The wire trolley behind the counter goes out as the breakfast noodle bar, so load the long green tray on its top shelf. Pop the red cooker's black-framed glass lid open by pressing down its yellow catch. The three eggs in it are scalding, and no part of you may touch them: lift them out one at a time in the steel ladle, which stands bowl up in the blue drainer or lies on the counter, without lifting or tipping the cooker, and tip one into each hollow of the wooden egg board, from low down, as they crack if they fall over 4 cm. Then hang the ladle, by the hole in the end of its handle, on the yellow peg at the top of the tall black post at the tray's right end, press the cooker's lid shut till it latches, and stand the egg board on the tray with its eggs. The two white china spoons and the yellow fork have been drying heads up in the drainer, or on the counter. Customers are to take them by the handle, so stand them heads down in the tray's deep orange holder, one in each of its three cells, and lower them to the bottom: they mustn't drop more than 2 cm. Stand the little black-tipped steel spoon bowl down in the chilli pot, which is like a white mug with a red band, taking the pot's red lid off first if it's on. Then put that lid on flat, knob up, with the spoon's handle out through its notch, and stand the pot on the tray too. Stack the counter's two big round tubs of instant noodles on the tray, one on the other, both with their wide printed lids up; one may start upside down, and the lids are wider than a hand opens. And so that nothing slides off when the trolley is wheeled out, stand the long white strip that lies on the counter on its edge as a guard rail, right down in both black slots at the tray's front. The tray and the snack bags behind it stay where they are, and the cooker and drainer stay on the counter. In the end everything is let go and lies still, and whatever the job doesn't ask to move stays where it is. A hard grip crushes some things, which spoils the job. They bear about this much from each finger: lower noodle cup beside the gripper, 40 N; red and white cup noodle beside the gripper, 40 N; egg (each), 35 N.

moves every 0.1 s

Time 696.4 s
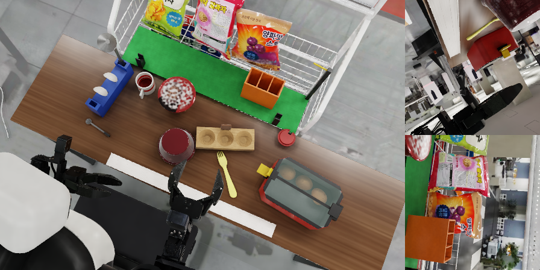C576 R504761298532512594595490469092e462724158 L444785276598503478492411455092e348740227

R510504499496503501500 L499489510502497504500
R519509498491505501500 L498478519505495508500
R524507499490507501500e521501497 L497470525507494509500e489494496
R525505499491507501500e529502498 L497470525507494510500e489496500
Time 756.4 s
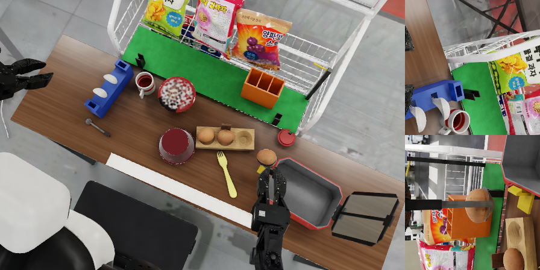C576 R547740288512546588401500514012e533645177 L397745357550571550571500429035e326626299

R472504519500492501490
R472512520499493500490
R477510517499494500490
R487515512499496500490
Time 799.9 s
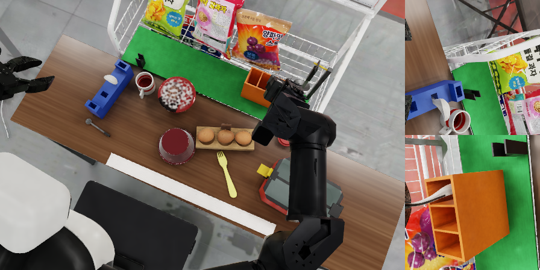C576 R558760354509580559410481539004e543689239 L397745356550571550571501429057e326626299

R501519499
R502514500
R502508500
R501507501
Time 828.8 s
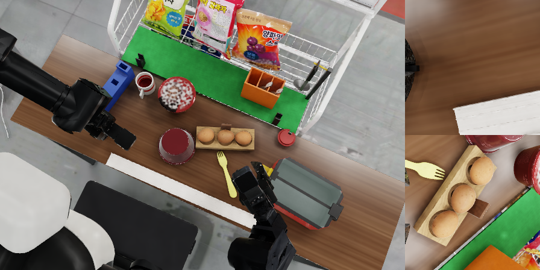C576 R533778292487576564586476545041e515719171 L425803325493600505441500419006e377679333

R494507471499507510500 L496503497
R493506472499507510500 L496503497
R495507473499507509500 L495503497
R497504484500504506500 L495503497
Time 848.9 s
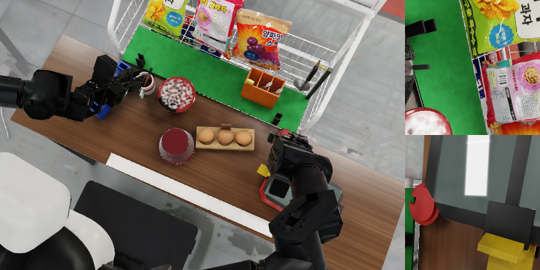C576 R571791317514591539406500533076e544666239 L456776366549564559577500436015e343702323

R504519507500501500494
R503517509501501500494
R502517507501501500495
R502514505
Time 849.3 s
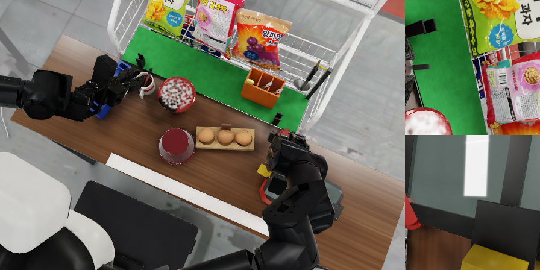C576 R572798319514591540406500534071e543671243 L456776366549564559577500436015e343702323

R502510505
R501505505
R501504504
R501504505
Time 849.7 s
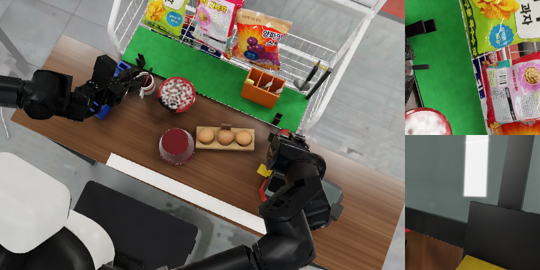C576 R572801320514591540406500535070e542674245 L456776366549564559577500436015e343702323

R501506505
R501506506
R501506506
R501503505
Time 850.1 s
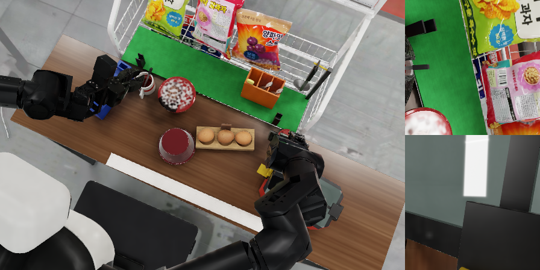C576 R573804321514591540406500535070e541677247 L456776366549564559577500436015e343702323

R500500503500500500476
R499499503500500500476
R499499503500500500481
R499499502500500500489
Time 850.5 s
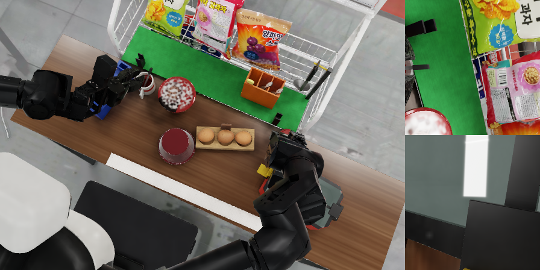C576 R573804322514591539406500535057e541676248 L456776366549564559577500436015e342702323

R499499502500500500489
R499499501500500500489
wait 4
R500484500 L502487498499500496500
R500468500 L503473495498500492500
R501460503 L506476493497499487500
R499461502502500501490 L508487490495499484500
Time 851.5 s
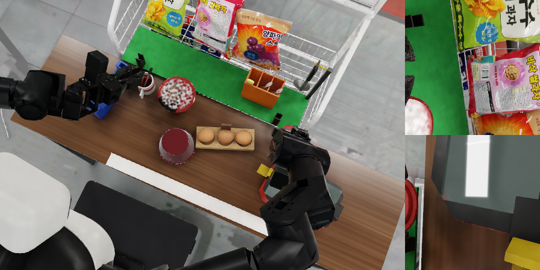C576 R572792322514591540406499535057e542669244 L458767365556559558577488437015e338701322

R499476500 L504501490496500490500
R492479501504500504490 L502501492497500491500
R483475502507500507490 L506496492496501487500
R485474503508501507490 L503499492496500489500
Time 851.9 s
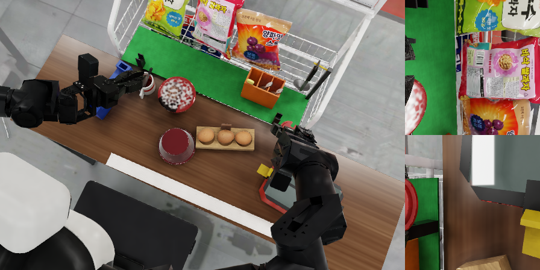C576 R568782323508588546407491535057e545664236 L459767362565552555574473439015e335704319

R481474505509501508490 L503499492496500489500
R478473506510501510490 L506497490496501487500
R481477506509500509490 L503500492496500489500e494513489
R481476507510501509490 L503500492496500489500e494514488
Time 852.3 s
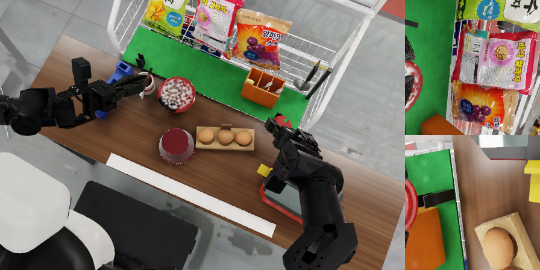C576 R561773325498582557410474534057e547663225 L462765358573544552568458440015e333708315

R478474507511501510490 L505497491495500487500
R480477506509501508490 L503499492496501490500
R479478507509501509490 L504500492495501489517
R475475507511501511490 L505497492494502487517
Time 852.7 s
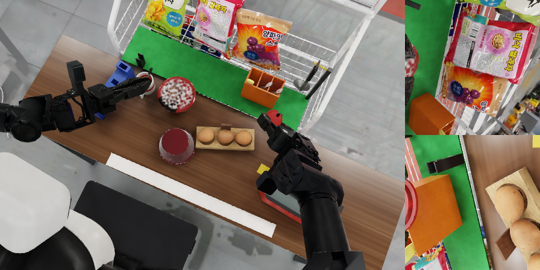C576 R553765327490575566414460532057e548664217 L463763356579535550560445442018e331711313

R480481505509501509490 L504500492495502490513
R477484506509500509490 L504498493495501490505
R471483508511500511490 L506496491493502487500
R477488505508501509490 L504499492494502490500
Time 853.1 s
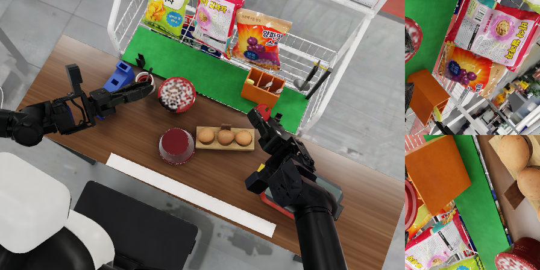C576 R542756330480561577422443525057e548668209 L466762352586525544547430447031e331715310

R475496505507500509490 L503499493495502491500
R468498508509500512490 L505495492494503488500
R471502504506499510490 L504498493495503490500
R471503503506499510490 L503498493495503490500
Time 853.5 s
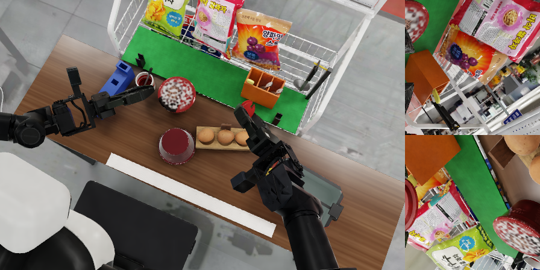C576 R531754333472549583431430518057e548671209 L467761349591515539534420451031e332717308

R468500507508499511490 L505496492493503488500
R470504504506498510490 L504498493494503491500
R470503504506498510490 L504498493494504491500
R467502507508498512490 L504495492493505489500e502509493
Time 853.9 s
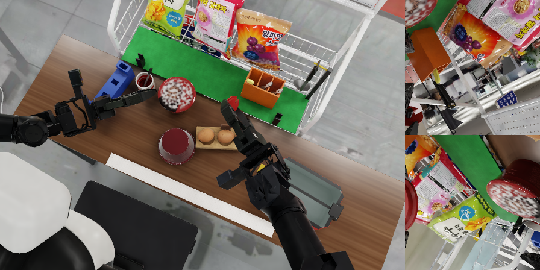C576 R521754335465536586441420509057e549672213 L469760347594507534522413456031e333719307

R470504504506498510490 L504497493494504491500e502509493
R471505503505498510490 L503497494494504491500
R467501506507497512490 L504496492493505490500
R470503505505497510490 L503497494494504491500
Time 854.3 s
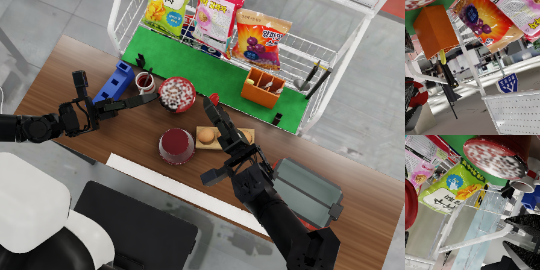C576 R507753338456520588455411498057e548676222 L471758343596497527507407464031e334722306

R473504505505498510490 L504497494494504491500
R473502506506498510490 L504497493494505491500
R473504504505497509490 L504497493494505492500
R486503502503498505490 L502498498497502495500
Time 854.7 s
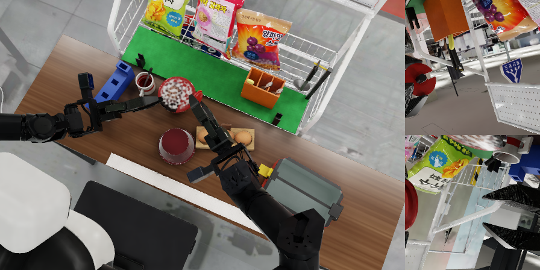C576 R495753340451506587469406489057e546682230 L473757340597487521493404473031e337724306

R490503503503499504490 L501497499498501496500
R489501504503499505490 L501497497497502495500
R486502502502498505490 L501498496497503495500
R490502502502499504490 L501499497498502496500
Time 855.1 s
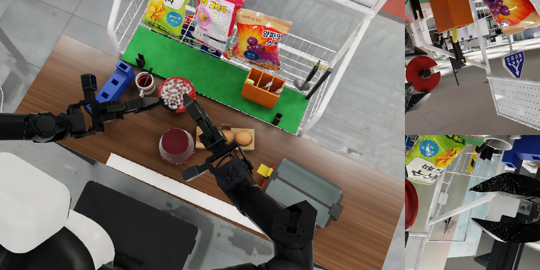C576 R491753342449500586475404485057e545685234 L473757339597483519487404477031e338725306

R492502501502499503490 L501498499498501497500
R493502501501500502490 L501497499498501497500
R494502502501500502490 L501497499499501497500
R492501501502499503490 L500498499499501497500
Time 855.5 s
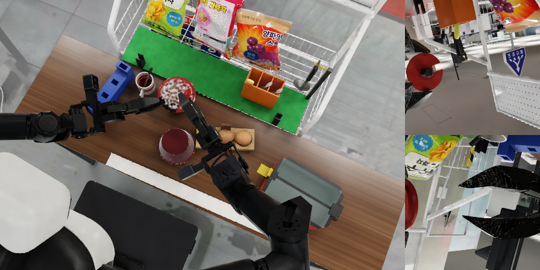C576 R488753342448496586479404483057e544687236 L474757338596480518484404479031e339725306

R493502501502499503490 L500498498498501497500
R497503501
R499502500
hold
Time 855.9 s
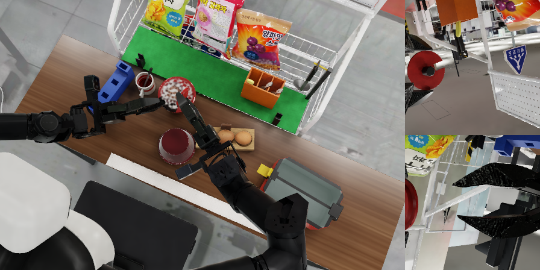C576 R486753343448493585481404481057e543689238 L474756338596478517482404481031e340726306

hold
hold
hold
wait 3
L511496503500501502495
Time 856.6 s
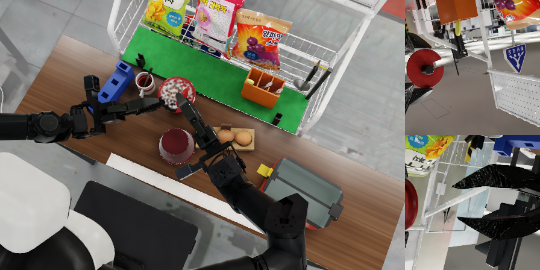C576 R486754343448493585482404481057e543689238 L474756338596478517482404481031e340726306

L519493505500501503495
L522490506500500504500
L512495503
L510496503
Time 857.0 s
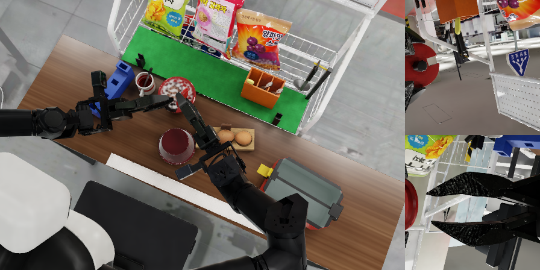C576 R486754343448493585482404481057e543689238 L481753339597481516484403482027e343725308

L510499504
L511498504500500502500
L509499504
L508499503
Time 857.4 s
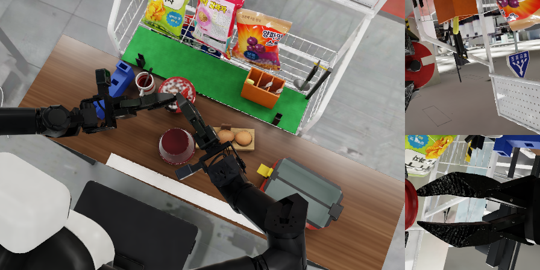C576 R486754343448493585482404481057e543689238 L484752340597482516485403482027e346726308

L508500502
L508500502
L508500503
L505500503500500501473
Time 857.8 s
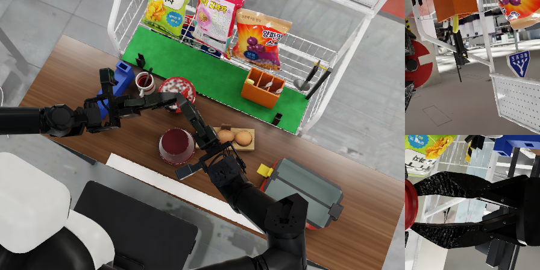C576 R486753343448493585482404481057e543689238 L487752340597482516485403482023e348726309

L502501502500500501473
L501501501500500501481
L501500501500500501487
L501500501500500501487
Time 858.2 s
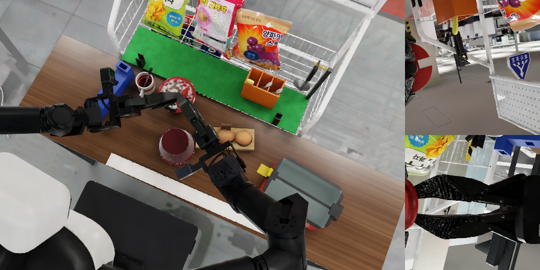C576 R486753343448493585482404481057e543689238 L487752341597483516486403482013e348726309

L500500501500500501487
hold
hold
hold
hold
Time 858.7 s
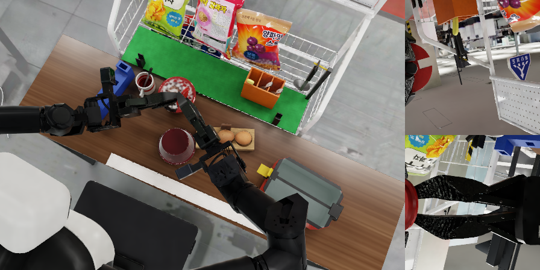C576 R486753343448493585481404481057e543689238 L487752341597484516487402482013e348726309

R500501500500500500520
R500501500500500500519
R500500500500500500516
R500498501500500500507
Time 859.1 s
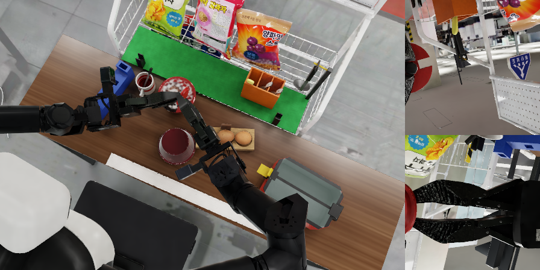C576 R486754342448494585481404481075e543689238 L487752341597484516486403482013e348726309

R500498501
R500497500
R500498500
hold
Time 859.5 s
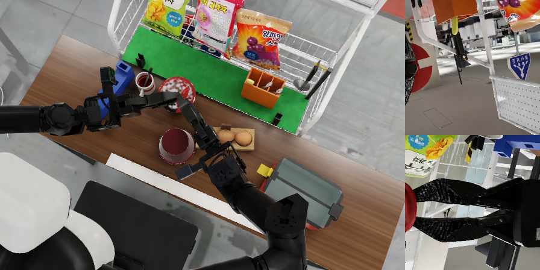C576 R486754342448494585481404481075e543689237 L487752341597484516487403482013e348726309

R507500489
R514501477
R518504470 L493505503505498505490
R517503470 L487509506510496511490
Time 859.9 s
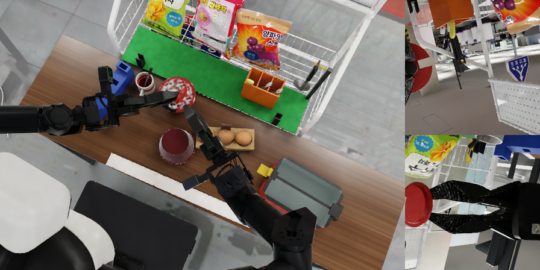C576 R491754334448493585481404481075e545688231 L485753342598488518492403477013e346725309

R510502483491499515500 L483511506512496514490
R503501495481498530500 L484509504512497514490
R501498502479497535500 L484508505512497513490
R502497502479497535500 L484508506512498513490
